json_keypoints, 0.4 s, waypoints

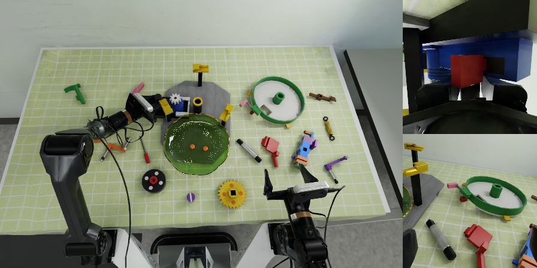R 181 -283 161, 97 4 -24, 8 -99 14, 102. L 498 124 72, 62 -74 -26, 76 65 0, 26. Camera -3 1 868, 41 -4 -91, -4 -100 3
{"right": {"points": [64.2, -287.8, 190.1, 175.9, -223.0, 152.4, 185.2, -343.0, 169.9]}, "left": {"points": [422.8, 213.0, 103.1, 515.3, 139.3, 72.4, 480.2, 109.6, 72.5]}}

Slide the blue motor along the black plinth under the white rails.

{"left": {"points": [422.9, 201.3, 105.7, 505.0, 118.9, 74.6, 489.6, 106.1, 74.4]}}
